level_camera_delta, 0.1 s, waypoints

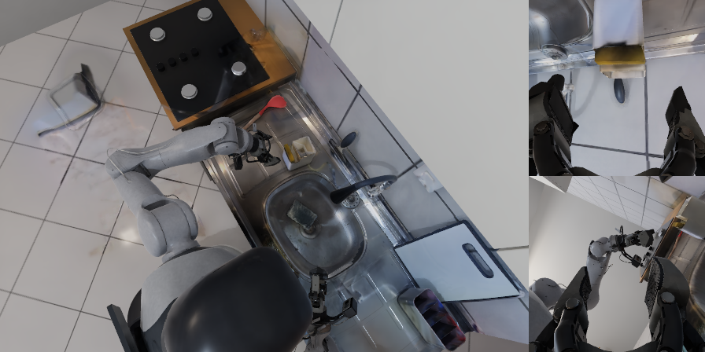R 168 1003 -2, -2 -35 93, 32 88 34, 58. L 31 1040 435, 63 77 13, -20 0 98, 91. Camera 1203, 0 95 31, 100 0 0

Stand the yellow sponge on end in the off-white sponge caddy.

done
